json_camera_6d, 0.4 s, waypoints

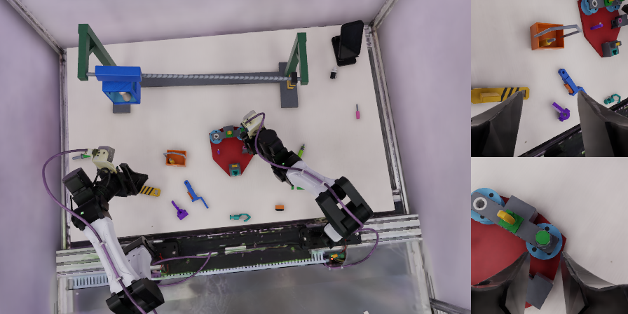R 40 -75 1366, -55 -53 65, 77 -62 14, 34. L -299 57 1215, 43 -54 72, 87 2 -50, 57. Camera 1391, 1 -19 -98
{"right": {"position": [0.040, -0.075, 1.366], "rotation": [-0.322, -0.578, -0.750, 0.773, -0.618, 0.145], "gripper": 0.034}, "left": {"position": [-0.299, 0.057, 1.215], "rotation": [-0.256, -0.840, -0.478, 0.868, 0.018, -0.496], "gripper": 0.057}}

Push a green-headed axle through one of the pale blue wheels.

{"right": {"position": [0.029, -0.087, 1.370], "rotation": [-0.307, -0.565, -0.765, 0.777, -0.614, 0.142], "gripper": 0.035}, "left": {"position": [-0.299, 0.057, 1.215], "rotation": [-0.257, -0.840, -0.478, 0.867, 0.018, -0.498], "gripper": 0.057}}
